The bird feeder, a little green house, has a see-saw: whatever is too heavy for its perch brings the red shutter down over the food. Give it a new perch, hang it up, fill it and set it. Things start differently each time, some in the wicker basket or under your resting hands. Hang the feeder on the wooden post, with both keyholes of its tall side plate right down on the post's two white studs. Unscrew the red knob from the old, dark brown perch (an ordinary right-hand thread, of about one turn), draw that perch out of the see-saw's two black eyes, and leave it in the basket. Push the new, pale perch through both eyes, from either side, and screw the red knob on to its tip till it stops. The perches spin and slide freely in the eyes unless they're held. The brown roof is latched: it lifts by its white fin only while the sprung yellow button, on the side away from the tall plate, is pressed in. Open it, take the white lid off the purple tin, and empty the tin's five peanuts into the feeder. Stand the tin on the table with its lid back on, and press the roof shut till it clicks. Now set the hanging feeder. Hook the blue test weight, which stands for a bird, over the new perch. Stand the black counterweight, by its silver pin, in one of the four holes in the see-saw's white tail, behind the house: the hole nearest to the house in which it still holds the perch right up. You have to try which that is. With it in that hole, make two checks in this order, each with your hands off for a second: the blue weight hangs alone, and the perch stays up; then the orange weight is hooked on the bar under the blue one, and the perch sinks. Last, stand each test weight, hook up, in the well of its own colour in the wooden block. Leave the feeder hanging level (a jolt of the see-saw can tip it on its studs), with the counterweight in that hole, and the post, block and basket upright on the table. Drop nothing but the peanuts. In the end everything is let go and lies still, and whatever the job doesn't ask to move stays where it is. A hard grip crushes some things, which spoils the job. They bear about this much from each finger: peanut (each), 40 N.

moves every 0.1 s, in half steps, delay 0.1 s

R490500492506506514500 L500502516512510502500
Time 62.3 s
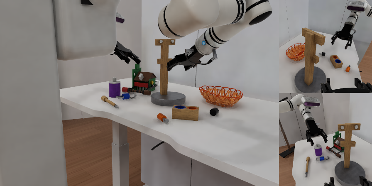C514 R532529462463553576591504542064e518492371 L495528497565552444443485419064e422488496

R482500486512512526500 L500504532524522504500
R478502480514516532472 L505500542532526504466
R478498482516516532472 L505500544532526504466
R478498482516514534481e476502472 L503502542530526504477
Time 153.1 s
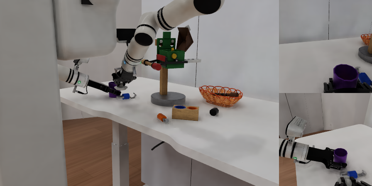C514 R483550491473561574594500534016e539478393 L476564523583540539542500409051e390493458

R523514434
R515510456e497510442
R512508464e493508450
R510504466
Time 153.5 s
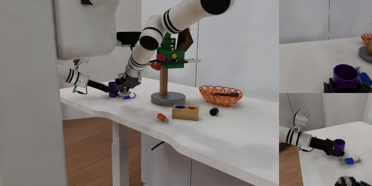C514 R486552481472561574594500535016e540479381 L476564523583540539543499410051e390493458

R514508466 Le488494508
R510506472 Le486494510
R508506478
R506506482
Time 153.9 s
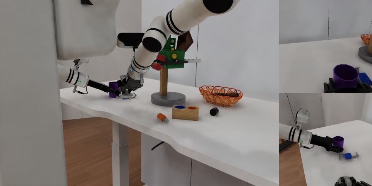C514 R488553475473561574594500534016e539479375 L476564523583540539542500409051e389492459

R504504484
R502502486
R502502488
R502504488
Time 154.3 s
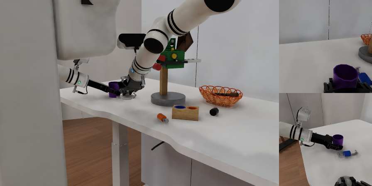C514 R489553473473561574594500534016e539479371 L476564523583540539543499409051e389492460

R504504486e492504480
R504502490e492504482 Le490496508
R502500496 Le490496508
hold
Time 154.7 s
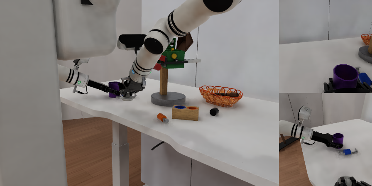C514 R489554471473561574594500534017e538480369 L476564523583540539542499409051e388492460

hold
hold
L500488500
L500474500
L500464500
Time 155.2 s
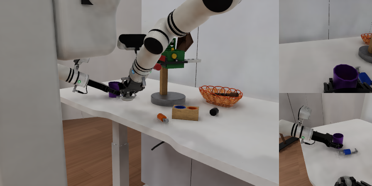C514 R489554471473561574594500534017e538480369 L476563523582541539543500410051e385490461

L502462498
L516446472486510498490
L531428446474520498490
L535418438474526498490
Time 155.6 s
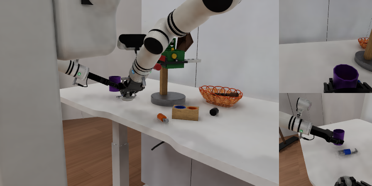C514 R489554471473561574594500534017e538480369 L479553517585544529537490408051e377484467

L531422440472526500490
L535420438472528498490
L535420436472528498490
L535420434472528498490
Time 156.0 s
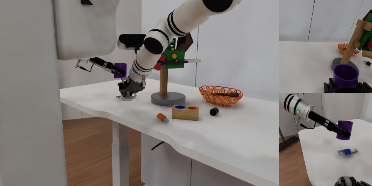C514 R489554471473561574594500534017e538480369 L485539505588547505522469407051e371469488

L537418434472528498490
L537418432470528498490
L537418430470528498490
L537418430470528496490
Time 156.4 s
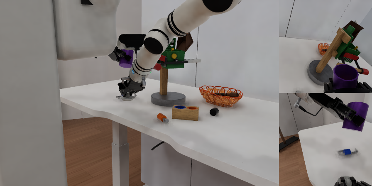C514 R489554471473561574594500534017e538480369 L492524492587546480506450414051e376456506

L537416428468528496490
L537418428468528498490
L539420430470526498490
L553444445476510496490e548508521
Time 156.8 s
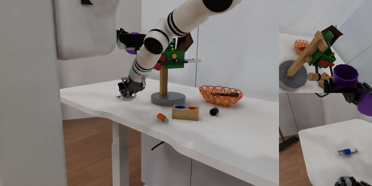C514 R489554471473561574594500534017e538480369 L500509479581538456492432427051e386450516

L566466461482496496490e540532510
L562480467484492496490
L564482467486490498490
L570490471486486500490
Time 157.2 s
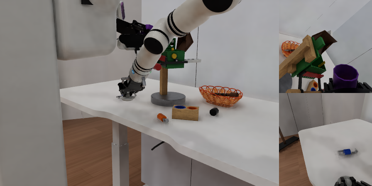C514 R489554471473561574594500534017e538480369 L513505476585533458496426433051e395455519

L574488471486486498490
L548492475488492498490
L548492475486490498490
L562494479482486500490
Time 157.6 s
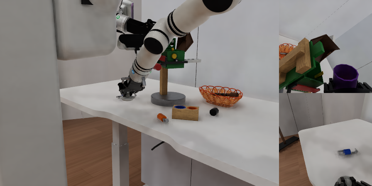C514 R489554471473561574594500534017e538480369 L524504473588530464501422438051e402461518

L558490473482488500490
L532488478474494500490
L514488484464500500490
L504490492458502501490
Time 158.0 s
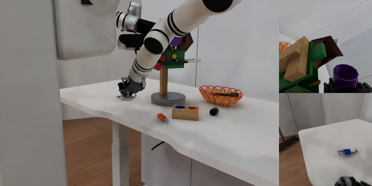C514 R489554471473561574594500534017e538480369 L533503472591525467506412453051e408468515

L500486492456502499490
L496486492456502499490
L496486494458502501490
L498486498458502501490
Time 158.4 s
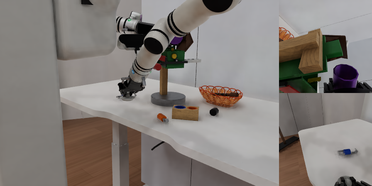C514 R489554471473561574594500534017e538480369 L533502473591515461507402479051e408472513

L500486498456502499490
L498492498456502499490
L498494498458502499490
L498496502458502499490
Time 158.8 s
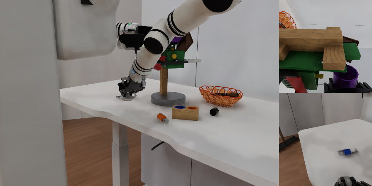C514 R489554471473561574594500534017e538480369 L533502474591504458508401508051e410475511

L500496502456502499490e514530474
L500490502456500497490e514530474
L498484500458500497490
L498480504456502499490
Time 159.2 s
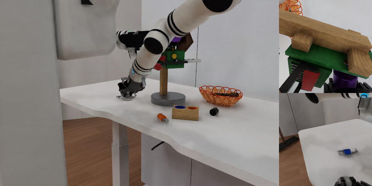C514 R489554471473561574594500534017e538480369 L533503476591492459508407536051e413480507

L500478508458502497490
L502478506462502496490
L502480504468500496490
L500482504474500496490
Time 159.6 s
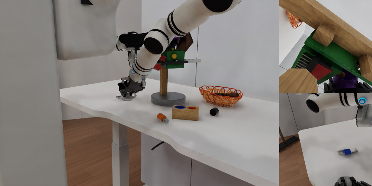C514 R489554471473561574594500534017e538480369 L533501479591483463509419558051e416483504

L500484504472500496490
L500486508472500496490
L500486506472502496490
L500486502482502496490
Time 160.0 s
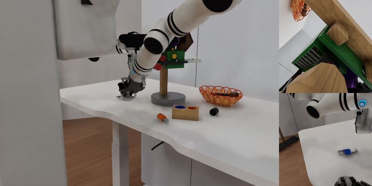C514 R489554471473561574594500534017e538480369 L533501481591477466508430571051e418484501

L500486496494500496490
L500486496
L498488498
L498490502
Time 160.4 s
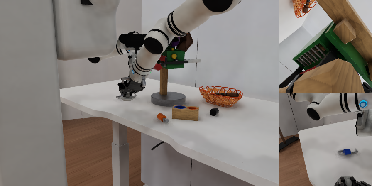C514 R489554471473561574594500534017e538480369 L533500480591475467508433574051e419485500

L498490502
L498494500
L500496498
hold
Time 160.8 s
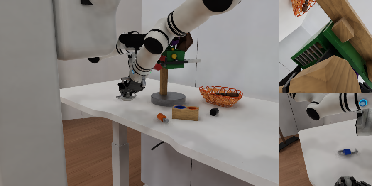C514 R489554471473561574594500534017e538480369 L533499481591474467508433574051e419485501

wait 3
L496496494516500500490
L494494488532500500490
L490496492538500502490
L490500496540500502490
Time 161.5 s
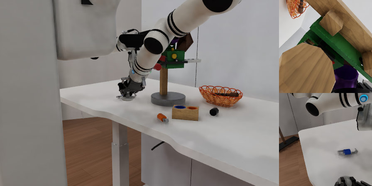C514 R489554471473561574594500534017e538480369 L532498478591480463507421561051e416482504

L490500496540500500490
L490500498540498500490
L484502498540498502490
L480506502540498502490
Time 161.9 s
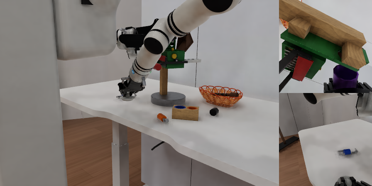C514 R489554471473561574594500534017e538480369 L530497476590490458506407536051e410477508

L472514506540498502490
L466516508540498502490
L460520510540498502490
L456522515540496500490
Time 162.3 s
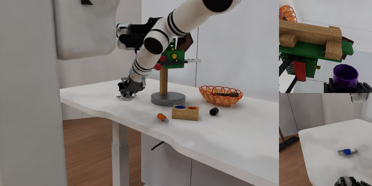C514 R489554471473561574594500534017e538480369 L525499476591501458506401511051e403473511

L454526515538496500490
L454526515538496502490
L456526517540498502490
L456526519540498502490
